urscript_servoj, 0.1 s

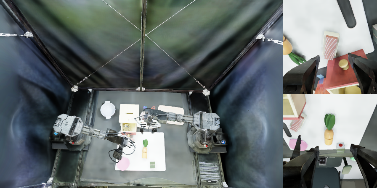R joints -11 13 -2 16 81 75, 12 -52 177, -28 2 -96, 3 -100 -3, 53. L joints -10 9 22 7 53 101, -40 83 78, 8 -11 -99, 44 90 -7, 53. Camera -212 11 1236, 44 -1 -90, 2 -100 2
servoj([-0.1944, 0.2201, -0.0382, 0.2867, 1.4125, 1.3125]) # right
rq_move(32) # right
servoj([-0.1807, 0.1533, 0.3787, 0.1160, 0.9203, 1.7645]) # left
rq_move(33) # left

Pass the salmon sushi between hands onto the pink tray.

servoj([-0.1766, 0.2304, -0.0208, 0.2906, 1.4136, 1.3405]) # right
rq_move(36) # right
servoj([-0.2097, 0.1678, 0.3342, 0.1515, 0.9713, 1.8271]) # left
rq_move(36) # left
